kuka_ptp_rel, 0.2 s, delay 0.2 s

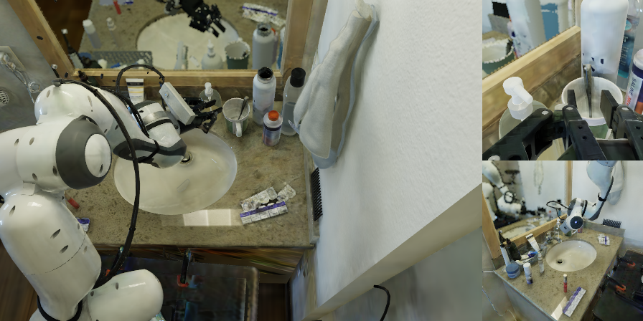R joints 26 28 -29 -125 -119 138 -14, 647 -154 166, 66 -68 -33, -74 -67 -10, 30. Camera -65 -288 1186, 46 4 -89, 7 -100 -1

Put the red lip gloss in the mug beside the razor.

PTP_REL {A1 0.82, A2 -1.74, A3 0.92, A4 -1.27, A5 4.27, A6 -0.48, A7 -1.37}
GRIP(36.2)
